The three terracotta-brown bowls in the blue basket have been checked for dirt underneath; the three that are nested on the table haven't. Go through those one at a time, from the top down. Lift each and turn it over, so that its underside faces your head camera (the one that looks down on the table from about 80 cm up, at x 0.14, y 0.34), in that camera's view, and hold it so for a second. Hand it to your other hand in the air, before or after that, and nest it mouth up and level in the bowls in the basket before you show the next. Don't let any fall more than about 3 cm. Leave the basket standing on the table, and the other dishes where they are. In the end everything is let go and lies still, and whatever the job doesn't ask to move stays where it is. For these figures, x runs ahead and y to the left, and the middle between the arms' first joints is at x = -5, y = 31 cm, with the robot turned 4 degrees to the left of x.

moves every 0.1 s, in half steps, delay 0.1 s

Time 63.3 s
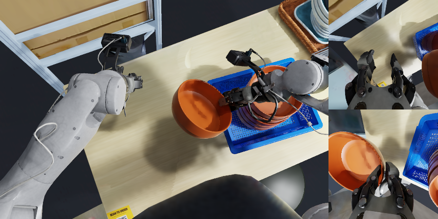C574 R542702310432573496570567523011e641634262 L479695327515587547599490487042e423653234

R487476450470502526490 L492500501
R487472450470500526490
R487468452470502528490
R489466454470502528490
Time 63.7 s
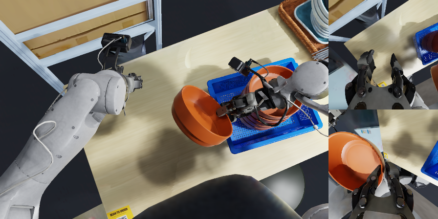C574 R538696300419556483555583507011e643635259 L478695327515587547599490487042e422651234

R489464452470500526490
R489460454470500526490
R491456454470502528490 Le495482503
R494456457470502528490 Le495482503
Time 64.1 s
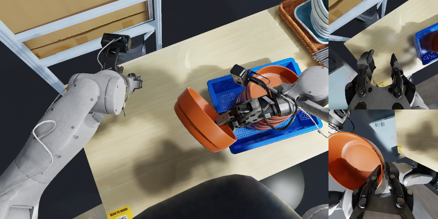C574 R535687292409534474538592488011e644636256 L478695327515587547599490487042e422650234

R494454457470500528490
R496452461470500528490
R498450461468500528490
R499448465468500528490
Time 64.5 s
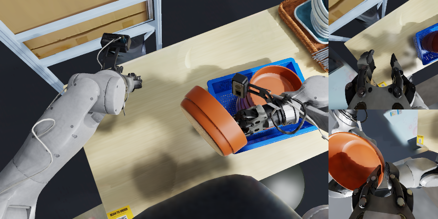C574 R534677284405509471519593469011e645637253 L478695327515587547599490487042e421649235

R501448466470500528490e505516479
R505448468470500526490e505516477
R504440474472500528490
R507440477471500530490
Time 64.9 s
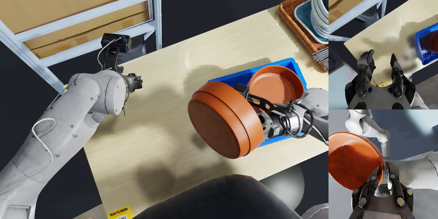C574 R534666278405484471501586449011e646639250 L478695327515587547599490487042e421648235

R510444475470500528490 Le497488504
R511448479470500526490 Le497486504
R511454483474500524490
R510466487481500517490
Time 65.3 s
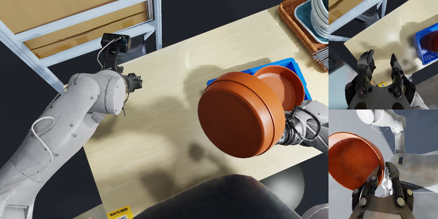C574 R536654275411461477485573433011e647640247 L478695327515587547599490487042e420647235

R510472489484500514490e503512478
R509474493486500512490e503514480
R507476495488502512490
R507480495490500511490
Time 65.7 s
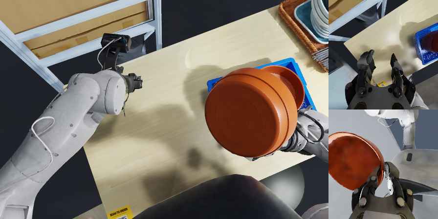C574 R538649273415451482479564426011e647641245 L478695327515587547599490487042e420647235

R505484495493500509490
R505488497493500507490
R505488497493500507490
R505488497493500507490
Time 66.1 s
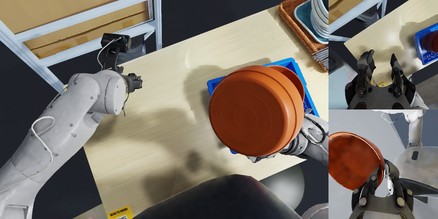C574 R539646273417446485475559423011e647641244 L478695327515587547599490487042e420647235

R505488495493500507490
R505492497495500503490e502510486
R502496498e502510488
hold
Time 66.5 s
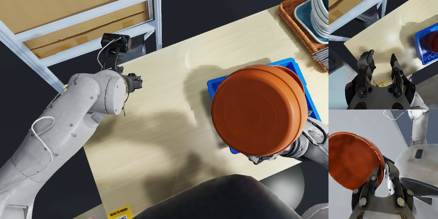C574 R539644272419443487474556421011e647642243 L478695327515587547599490487042e420647235

hold
hold
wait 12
R504512503505500495490
R509522507510500489490
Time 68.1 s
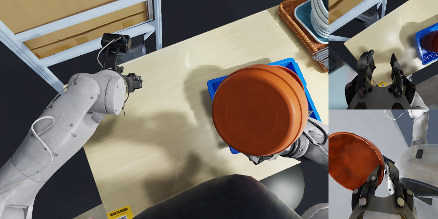C574 R539644272419443486474556421011e647643241 L478695327515587547599490487042e420647235

R518538517519500479490
R523550522524500471490
R526554528527502470490
R528554530526502472490
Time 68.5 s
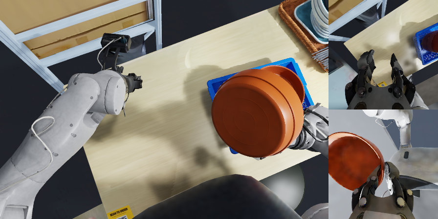C574 R542652274411459478486570430011e648643239 L478695327515587547599490487042e420647235

R532554531526500472490
R534554533527500470491
R535550536527500470490e499506494
R535548536529500470490e499506496
